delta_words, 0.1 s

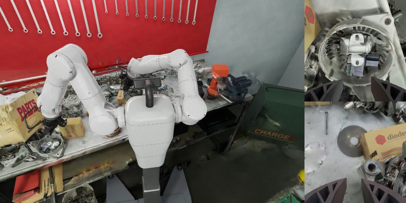R -194 779 1045, -39 90 18, 28 -7 96, 17. L -588 787 651, -37 93 4, -3 3 -100, 39. Camera 958, 0 65 76, 100 0 0

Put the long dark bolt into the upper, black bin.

R left 31 down 16 near 8 ccw 1 tipleft 2 open 1 L right 0 open 1
